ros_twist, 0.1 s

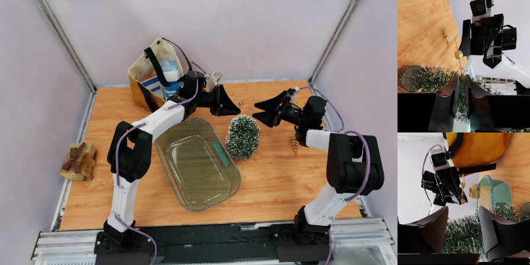R 400 -189 206, 56 83 -5, 1 -6 -100, 55. L 402 -109 207, 12 -95 -28, -26 -30 92, 12. Camera -129 38 872, 55 0 -83, -4 -100 -2

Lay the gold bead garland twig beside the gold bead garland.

right_twist: {linear: {x: 0.021, y: -0.018, z: 0.019}, angular: {x: -0.04, y: -0.05, z: -0.09}}
right_gripper: {position: 0.056}
left_twist: {linear: {x: 0.004, y: 0.013, z: -0.044}, angular: {x: 0.11, y: 0.10, z: 0.02}}
left_gripper: {position: 0.000}
